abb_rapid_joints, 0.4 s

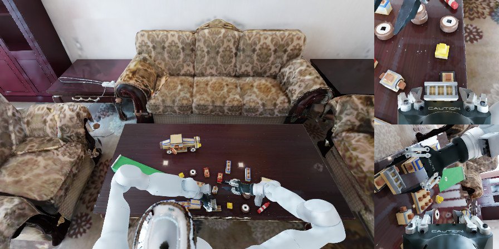R joints 30 27 -107 78 -28 44 36, 489 -234 154, 33 86 -38, 33 28 90, 40. L joints -23 -80 91 -84 -76 25 6, 418 -182 33, 5 -53 -85, -100 -6 -2, 74. Camera -81 -59 1262, 70 4 -71, 3 -100 -3
T_ROB_R: MoveAbsJ [30.3,26.8,-107.3,77.6,-28.3,43.9,35.7], vmax, fine, tool0;
T_ROB_R: g_MoveTo 39.8;
T_ROB_L: MoveAbsJ [-23.4,-80.2,91.4,-83.6,-75.9,24.5,6.1], vmax, fine, tool0;
T_ROB_L: g_MoveTo 74.1;

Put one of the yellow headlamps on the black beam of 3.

T_ROB_R: MoveAbsJ [40.5,24.7,-113.8,85.1,-9.4,42.3,10.9], vmax, fine, tool0;
T_ROB_R: g_MoveTo 49.8;
T_ROB_L: MoveAbsJ [-26.4,-76.7,91.0,-88.2,-76.6,25.7,6.2], vmax, fine, tool0;
T_ROB_L: g_MoveTo 75.0;
